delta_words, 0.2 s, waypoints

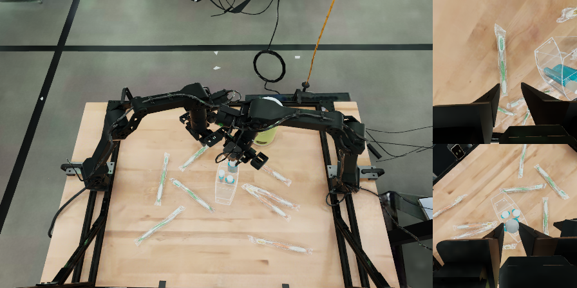R 44 843 325, -26 92 -29, -75 0 66, 22. L -78 945 444, 0 97 -25, 66 -19 -73, 35. Camera 1035, -2 91 42, 100 2 0

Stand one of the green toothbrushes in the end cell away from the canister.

R down 1 tipaway 0 close 22 L right 9 down 32 away 7 tipaway 1 open 1
